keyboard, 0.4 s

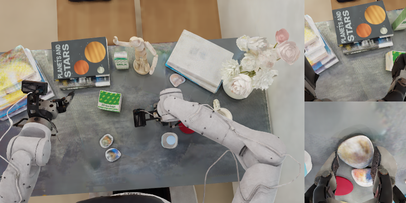R 44 1164 121, -13 99 -3, -14 1 99, 54. L -328 949 182, 5 56 83, 100 3 -8, 120. Camera 1183, 1 99 15, 100 -1 0

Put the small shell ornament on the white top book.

R> d33 r70 w16 i1 e10 j5 x5
